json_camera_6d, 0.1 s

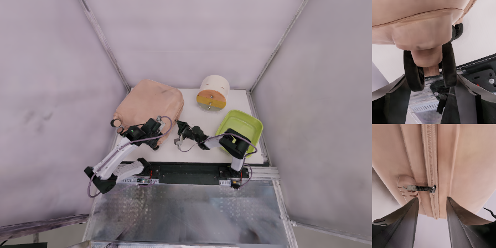R -54 0 960, -85 -36 39, -14 -56 -82, 32. L -223 95 834, -2 2 100, 82 57 1, 49. Camera 969, 0 -49 -87
{"right": {"position": [-0.054, 0.000, 0.960], "rotation": [-0.515, 0.747, -0.420, -0.137, -0.555, -0.820], "gripper": 0.032}, "left": {"position": [-0.223, 0.095, 0.834], "rotation": [0.568, -0.823, 0.025, 0.823, 0.568, 0.007], "gripper": 0.049}}

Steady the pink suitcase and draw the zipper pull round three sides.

{"right": {"position": [-0.064, -0.006, 0.964], "rotation": [-0.515, 0.747, -0.420, -0.137, -0.555, -0.820], "gripper": 0.032}, "left": {"position": [-0.218, 0.095, 0.838], "rotation": [0.482, -0.876, 0.016, 0.876, 0.483, 0.008], "gripper": 0.009}}
